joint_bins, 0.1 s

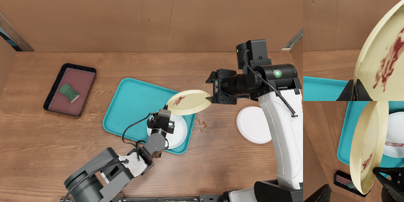R joints 5 97 108 -79 -20 98, 363 -160 298, 32 36 -87, -94 4 -33, 51. L joints -49 106 33 70 -33 -6, 352 -25 170, 96 -29 -5, -28 -96 8, 3. Camera 77 46 859, 40 -2 -91, -2 -100 1

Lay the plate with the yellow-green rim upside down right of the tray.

131 128 118 140 130 133 135 128 128 128 128 128 128 0
